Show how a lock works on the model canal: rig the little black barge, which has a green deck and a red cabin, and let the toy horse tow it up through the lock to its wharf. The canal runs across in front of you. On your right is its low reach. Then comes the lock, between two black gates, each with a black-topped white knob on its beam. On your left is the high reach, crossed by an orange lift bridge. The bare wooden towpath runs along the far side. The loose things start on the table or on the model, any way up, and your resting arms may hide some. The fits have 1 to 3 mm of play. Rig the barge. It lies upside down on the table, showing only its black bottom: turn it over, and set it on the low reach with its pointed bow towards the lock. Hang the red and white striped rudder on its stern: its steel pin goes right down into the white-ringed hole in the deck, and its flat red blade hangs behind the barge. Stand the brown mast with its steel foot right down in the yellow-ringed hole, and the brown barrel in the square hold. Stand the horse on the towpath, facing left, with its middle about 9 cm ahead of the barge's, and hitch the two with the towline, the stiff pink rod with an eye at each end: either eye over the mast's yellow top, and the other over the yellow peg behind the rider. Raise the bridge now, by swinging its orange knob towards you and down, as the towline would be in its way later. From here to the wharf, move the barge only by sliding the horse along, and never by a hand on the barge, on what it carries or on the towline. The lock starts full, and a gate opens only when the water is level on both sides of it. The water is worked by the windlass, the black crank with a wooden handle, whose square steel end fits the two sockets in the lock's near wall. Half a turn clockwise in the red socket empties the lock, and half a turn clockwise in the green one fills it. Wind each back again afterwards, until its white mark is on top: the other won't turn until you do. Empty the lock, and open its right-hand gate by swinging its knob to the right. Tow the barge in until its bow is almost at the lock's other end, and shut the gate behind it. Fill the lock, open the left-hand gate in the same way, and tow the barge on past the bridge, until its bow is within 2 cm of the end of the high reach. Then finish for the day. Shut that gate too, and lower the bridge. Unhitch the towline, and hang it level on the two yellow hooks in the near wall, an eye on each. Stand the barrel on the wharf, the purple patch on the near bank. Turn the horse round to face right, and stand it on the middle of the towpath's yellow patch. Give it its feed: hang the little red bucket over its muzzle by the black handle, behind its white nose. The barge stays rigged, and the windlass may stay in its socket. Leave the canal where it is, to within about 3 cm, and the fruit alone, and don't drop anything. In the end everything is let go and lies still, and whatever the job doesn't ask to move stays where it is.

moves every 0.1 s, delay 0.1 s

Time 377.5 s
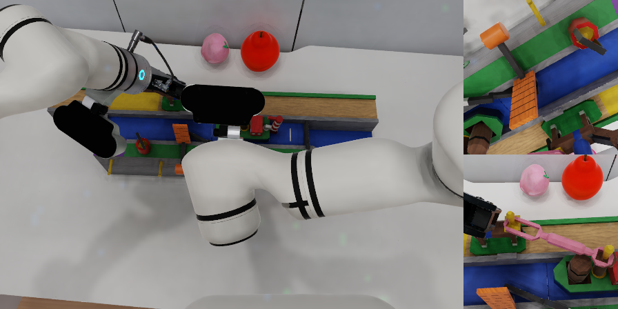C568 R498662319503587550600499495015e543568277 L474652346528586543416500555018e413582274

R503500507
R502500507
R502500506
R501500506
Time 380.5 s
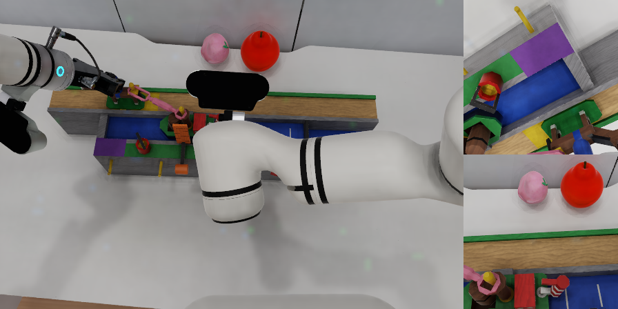C568 R499662324503587550600500494015e545569278 L445652348529586542417501555018e400578265

L475502500e492492494
L474502500
L476502500
L477502500
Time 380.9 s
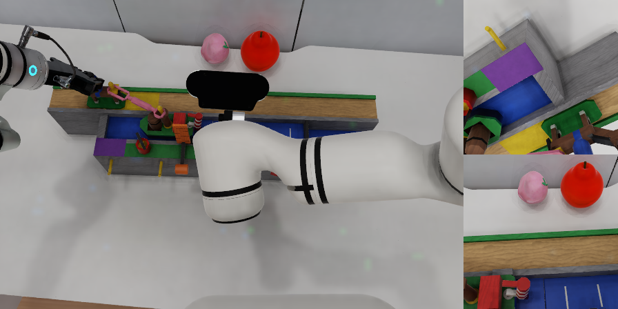C568 R499662324503587550600500494015e545569278 L438652348528586542416500555018e398576263

L500500500
L500500500500500500490
L507500501
L508500501
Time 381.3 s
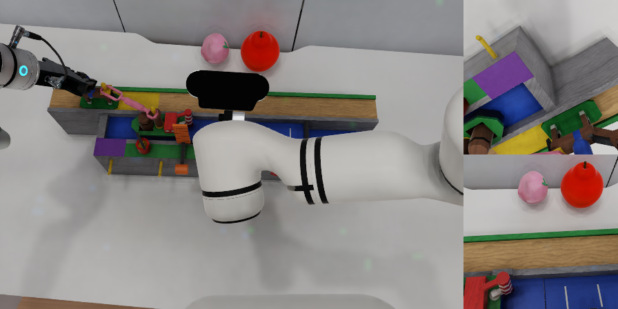C568 R499662324503587550600500494015e545569278 L436652348528586542417500555018e398576263

L507500501
L506500501
L506500501
L506500501
L505499501
L502499501
L499499501
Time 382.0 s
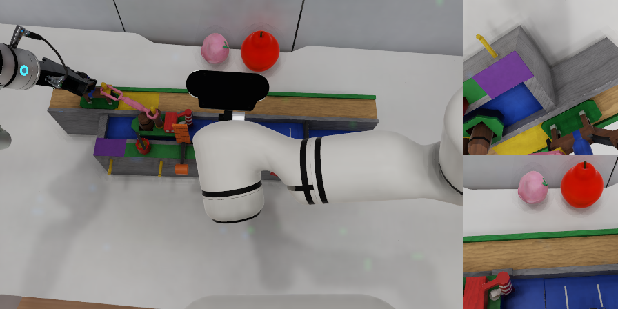C568 R499662324503587550600500494015e545569278 L436652348528586542417500556018e398576263

L497499501
L495499501
L496499502
L495499502
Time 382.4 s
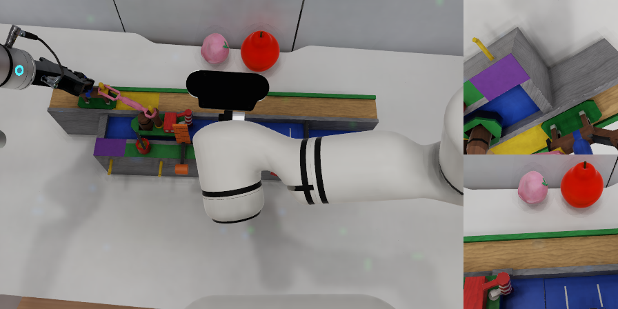C568 R499662324503587550600500494015e545569278 L434652348529586541417501556018e398576262

L494499502
L494499502
L494499502
L494499502
